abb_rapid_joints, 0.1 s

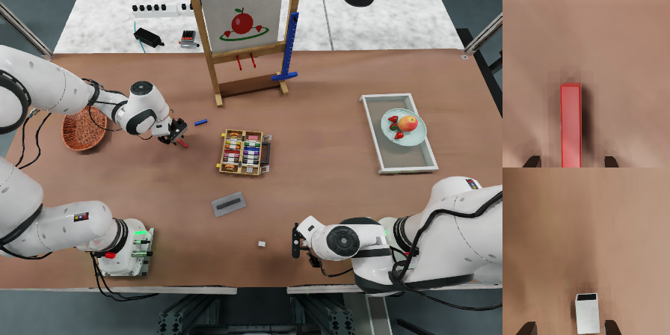R joints 91 -2 5 -167 3 165 9, -41 -192 44, -1 0 -100, 100 -7 -1, 47. L joints 13 20 -27 -142 27 159 90, 443 381 15, 0 0 -100, -78 63 0, 45. Camera -58 18 928, 36 1 -93, 0 -100 -1
T_ROB_R: MoveAbsJ [91.1,-2.3,5.5,-166.9,2.9,164.9,8.8], vmax, fine, tool0;
T_ROB_R: g_MoveTo 47.4;
T_ROB_L: MoveAbsJ [13.0,20.5,-27.0,-142.5,27.1,159.1,90.0], vmax, fine, tool0;
T_ROB_L: g_MoveTo 44.7;

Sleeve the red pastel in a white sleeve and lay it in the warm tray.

T_ROB_R: MoveAbsJ [89.9,1.3,4.2,-165.8,-1.2,167.4,8.9], vmax, fine, tool0;
T_ROB_R: g_MoveTo 47.8;
T_ROB_L: g_MoveTo 44.2;
